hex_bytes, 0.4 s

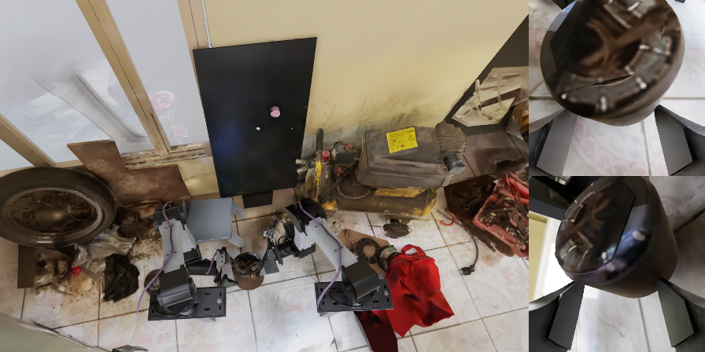R 5 1333 281, -93 23 -29, 2 81 58, 82. L -103 1344 261, 95 31 4, 11 -21 -97, 85. Camera 1413, 1 89 46, 100 -1 0

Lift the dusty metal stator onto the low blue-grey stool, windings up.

80F8DA77471986489B32C78E74C7A27EE85E6BB2B4
